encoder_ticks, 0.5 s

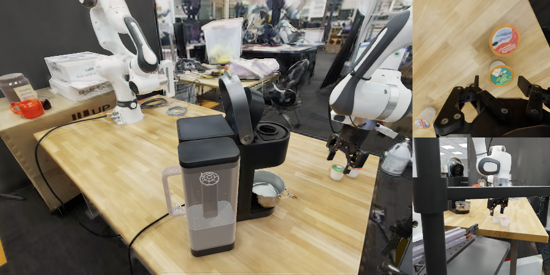R joints -3 24 -13 -142 45 163 -121, 426 -148 52, 6 11 -99, -88 48 0, 78. Camera 259 589 527, 69 -53 -50, -62 -78 -3
2015,2322,1904,432,2558,3898,676,78

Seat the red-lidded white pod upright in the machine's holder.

2017,2319,1902,427,2554,3895,679,78
